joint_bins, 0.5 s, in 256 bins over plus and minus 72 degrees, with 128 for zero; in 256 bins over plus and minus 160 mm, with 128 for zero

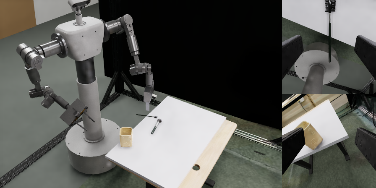R joints 80 -100 -68 -123 37 57 -14, 432 -312 164, 89 19 -41, -1 -89 -45, 67. L joints -124 -102 134 -86 -18 118 -84, 510 165 99, 0 0 -100, 54 -84 0, 70. Torso joints 188. Base. Camera 1601 -1059 1326, -57 60 -56, 72 69 0

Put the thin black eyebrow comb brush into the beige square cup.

128 128 128 128 128 128 128 182 135 129 136 126 130 122 122 121 128 128 128 128
